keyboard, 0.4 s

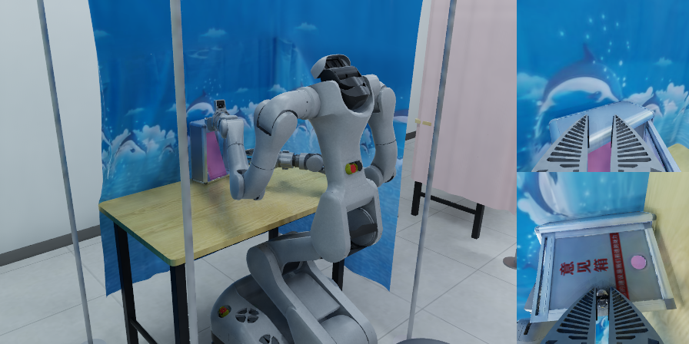R -76 662 2021, -96 1 27, -2 100 -9, 20. L -205 508 2076, -28 16 95, 96 0 29, 40. Camera 801, 0 34 94, 100 0 0

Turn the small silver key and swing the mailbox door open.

R> d3 w1 x6 L> r1
